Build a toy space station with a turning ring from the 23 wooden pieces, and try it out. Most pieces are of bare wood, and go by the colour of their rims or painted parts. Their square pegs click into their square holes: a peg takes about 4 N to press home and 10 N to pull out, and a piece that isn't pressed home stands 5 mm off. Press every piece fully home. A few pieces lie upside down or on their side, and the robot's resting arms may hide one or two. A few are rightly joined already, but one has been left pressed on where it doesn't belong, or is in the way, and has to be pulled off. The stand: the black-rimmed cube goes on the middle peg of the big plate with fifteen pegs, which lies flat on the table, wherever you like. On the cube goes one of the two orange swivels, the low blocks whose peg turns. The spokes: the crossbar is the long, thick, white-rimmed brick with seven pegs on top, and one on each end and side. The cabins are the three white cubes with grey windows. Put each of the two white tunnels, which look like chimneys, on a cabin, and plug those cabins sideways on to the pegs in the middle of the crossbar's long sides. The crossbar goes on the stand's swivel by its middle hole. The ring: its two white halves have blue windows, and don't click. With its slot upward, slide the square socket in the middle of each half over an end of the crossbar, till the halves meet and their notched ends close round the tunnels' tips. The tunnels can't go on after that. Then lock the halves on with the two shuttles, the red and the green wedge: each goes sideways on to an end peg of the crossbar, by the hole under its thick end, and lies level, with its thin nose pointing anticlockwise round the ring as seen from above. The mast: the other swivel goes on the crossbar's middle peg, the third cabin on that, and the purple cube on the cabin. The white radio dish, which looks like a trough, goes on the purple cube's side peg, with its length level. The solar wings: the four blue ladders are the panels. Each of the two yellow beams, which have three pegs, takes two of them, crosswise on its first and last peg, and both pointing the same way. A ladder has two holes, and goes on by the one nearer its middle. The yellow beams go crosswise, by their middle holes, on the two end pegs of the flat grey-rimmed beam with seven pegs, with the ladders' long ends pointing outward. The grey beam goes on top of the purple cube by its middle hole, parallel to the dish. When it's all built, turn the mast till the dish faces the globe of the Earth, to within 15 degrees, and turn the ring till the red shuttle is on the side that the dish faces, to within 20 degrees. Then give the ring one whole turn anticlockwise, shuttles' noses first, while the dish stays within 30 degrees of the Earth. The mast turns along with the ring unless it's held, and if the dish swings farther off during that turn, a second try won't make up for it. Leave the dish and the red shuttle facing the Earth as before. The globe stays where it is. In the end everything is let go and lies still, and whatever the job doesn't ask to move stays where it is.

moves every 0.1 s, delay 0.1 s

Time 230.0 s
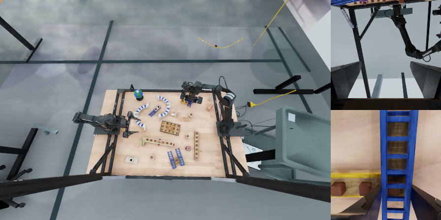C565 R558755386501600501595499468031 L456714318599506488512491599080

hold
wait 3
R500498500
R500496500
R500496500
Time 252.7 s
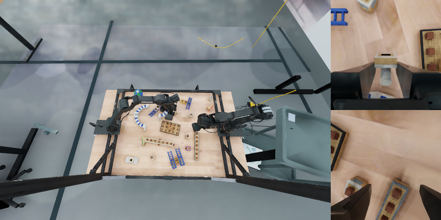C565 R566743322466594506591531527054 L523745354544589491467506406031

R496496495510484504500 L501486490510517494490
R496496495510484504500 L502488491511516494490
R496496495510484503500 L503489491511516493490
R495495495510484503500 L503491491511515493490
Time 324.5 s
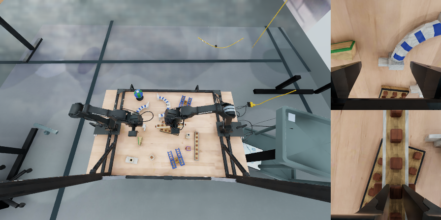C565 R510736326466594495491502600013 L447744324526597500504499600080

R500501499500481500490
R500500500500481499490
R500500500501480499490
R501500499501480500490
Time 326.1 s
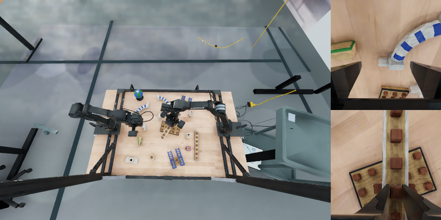C565 R511736325483594471417502556013 L447744324526597500504499600080

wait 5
R500501500500500500507
R501503500
R501503500500500499525
R500501500500500499524
R500500500500500499516
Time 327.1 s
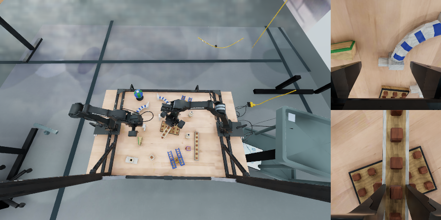C565 R511736325483594472417502556028 L447744324526597500504499600080

hold
hold
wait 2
R501490502
R502479503
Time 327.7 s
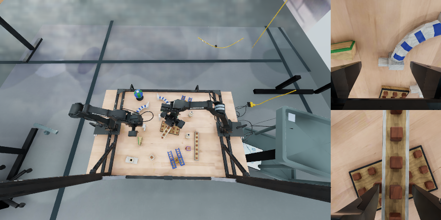C565 R511736326484595472417503556037 L447744324526597500504499600080

R502473504
R503474503
R513478500501502500500 L511490498499500499500
R524481496503504500500 L522479497499500497500
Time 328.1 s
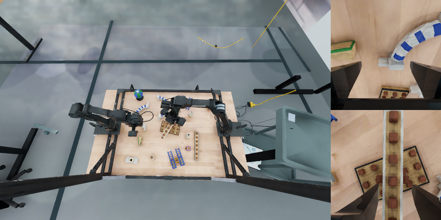C565 R512727327484595472417503556037 L448743324526597500504499600080

R529485494504505500500 L527475497499500495500
R529487494504505500500 L529478498500500495493
R531489495504505499500 L531480497500501495493
R530490495503505499500 L532480497500501494495
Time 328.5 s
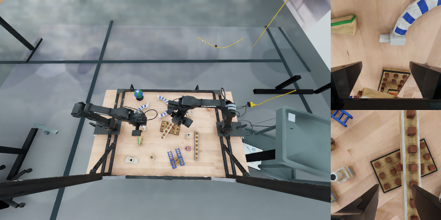C565 R523720325483596478421500561037 L459734323532595499505499600076

R531491496503505500500 L532482496499501494495
R533494497504506500500 L534484495499501494500
R533495497504506501500 L533486496499501494500
R532497498504506501500 L534487495500501494500
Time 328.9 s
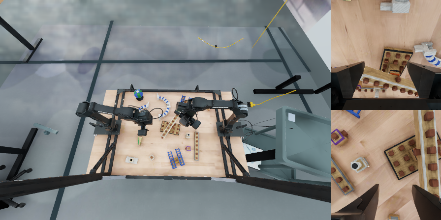C565 R536717323482597484425497566037 L472728322539592498506500600069

R533499498504505501500 L535489495500501494500
R533501499503505500500 L535489495500501494500
R532502500503506501500 L536491495499501494492
R532505500503506501500 L536493494499501494492
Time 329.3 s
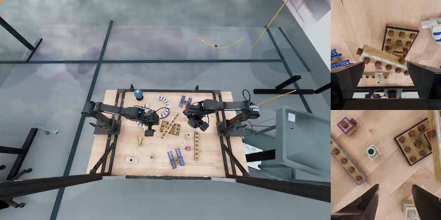C565 R549716322480597490430492571037 L486724319547588497507500600068

R532506501504506501500 L536494494499501494495
R532509502504506501500 L537496495499501494500
R531510502503506502500 L537498495500501493500
R531511502503506502500 L536499494500501493500
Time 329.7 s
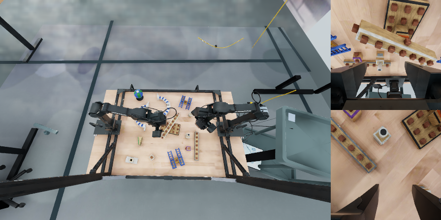C565 R562719322477597497436487576037 L500722317554584495508500600061

R518506501502504501500 L536501493499501494492
R506502501 L537503494499501494492
L536505494499501494495
L535507493500501493500
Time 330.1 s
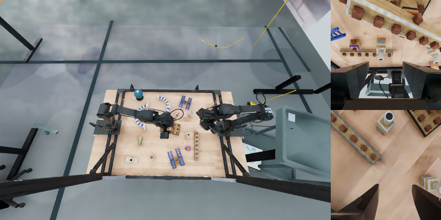C565 R568721323476597501440485579037 L515723315561579494509500600054

L535509493499501493500
L534511493499501494500
L532514493499501494500
L530517493500501493500
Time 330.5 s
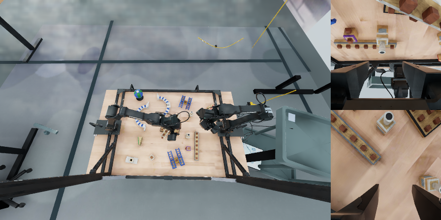C565 R568721323476597501440485579037 L528728312567574492511501599054

L527518493500501494500
L518510495500501496500
L512510498
L510512497499501498500
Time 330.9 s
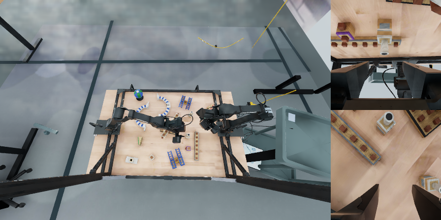C565 R568721323476597501440485579037 L537734309572569491512500599054

L510513498500501497500
L508512497
L506509498500500499500
L505507499
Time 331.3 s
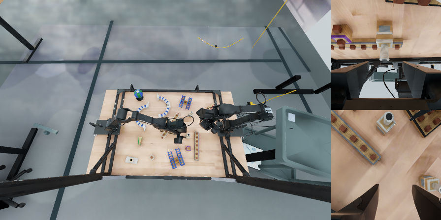C565 R568721323476597501440485579037 L541739309574567490513500599054

L504505499500500498500
L504504498
L503504499
L503505500
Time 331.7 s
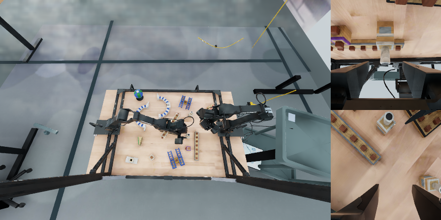C565 R568721323476597501440485579037 L542741308575566490514500599054

L503504499
L503503499499500499500
L501501500
L500501501
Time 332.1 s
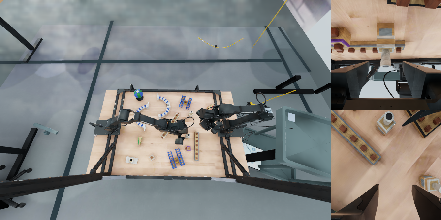C565 R568721323476597501440485579037 L543742308575565490514500599054

hold
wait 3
L504508499
L507514499500499500500
L508513500
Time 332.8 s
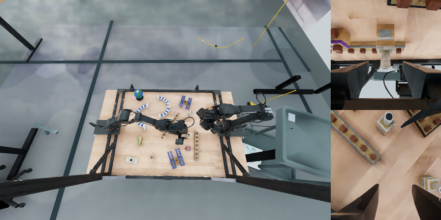C565 R568721323476597501440485579037 L544744308575565490513500599054

L506510500
L505508499
L504507500
L504505500
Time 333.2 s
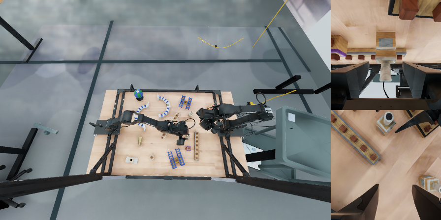C565 R568721323476597501440485579037 L546749307575565490513500599054

L503503500
L503502500
L503503500
L502504500
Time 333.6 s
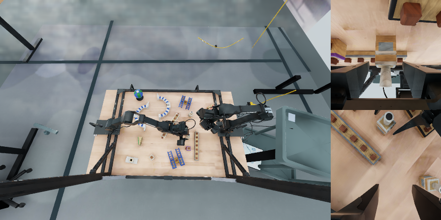C565 R568721323476597501440485579037 L547751307575565490513500599054

L502503500
L502502500
hold
hold
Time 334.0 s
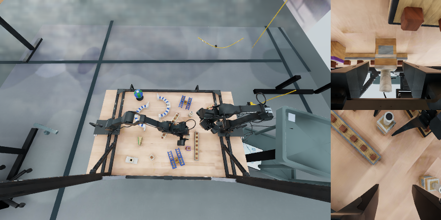C565 R568721323476597501440485579037 L547752307575565490513500599054

L501500500501500500460
L501500500500499500460
L501499501500499500460
L500500500500500500470
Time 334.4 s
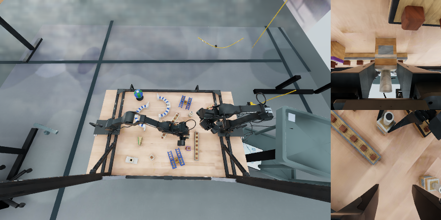C565 R568721323476597501440485579037 L548752307575565490512500599031

L500499501500500500470
L500500500500500500470
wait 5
L500488500
L500477500
L494467503498499500490
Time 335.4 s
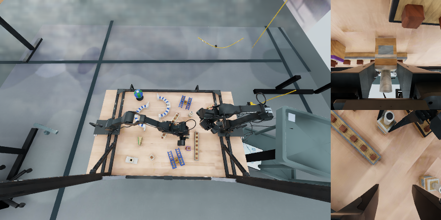C565 R568721323476597501440485579037 L548750307575566490512500599031

L488465507496497501490
L489478506497497502490
L486481507494496502490
L479479510491494503490
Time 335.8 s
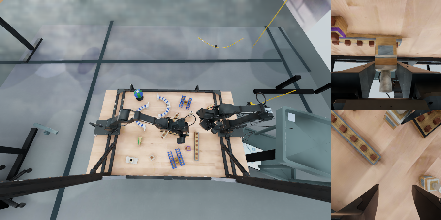C565 R568721323476597501440485579037 L544738309575566491508504600031

L478478511491493503490
L477479513490491504490
L473482512488491505490
L481486509490493503490
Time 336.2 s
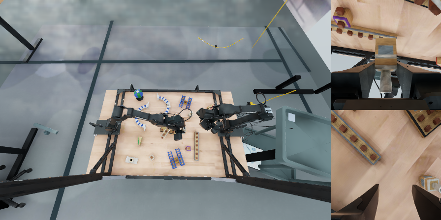C565 R568721323476597501440485579037 L535730314573568490497517598031

L481488509490492503490
L476489511488490505490
L472489511485489506490
L473490511484488505490
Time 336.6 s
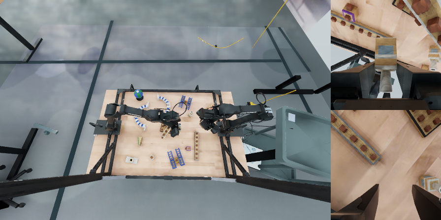C565 R568721323476597501440485579037 L527724318570570488483533593031

R488500501500508502500 L474494510485488505490
R477501503499516503500 L475494509485488506490
R470501503499520504500 L477496508485487506490
R471502503499520503500 L478497508486487506490
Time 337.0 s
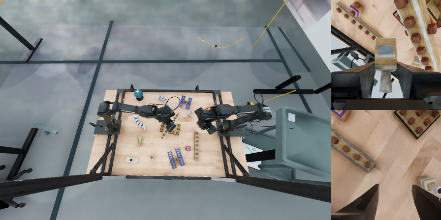C565 R562721323474596504452484586037 L517721322567573486464549580031

R471503502499519503500 L479499507486488505490
R471503502498520504500 L479499507485488505490
R471503501498520505500 L480500506485487506490
R471503500498520506500 L481501505486487506490
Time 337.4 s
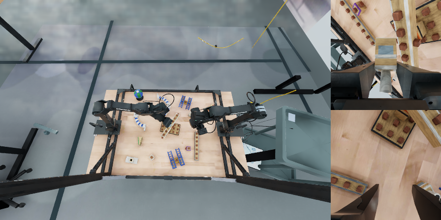C565 R551722324470595510478483596037 L508720325565574483448559561031

R472505499498520506500 L483502505486487506490
R472505499498519506500 L483503505486487506490
R472506499497519506500 L485503505486487506490
R472507499497519506500 L486504504486487505490
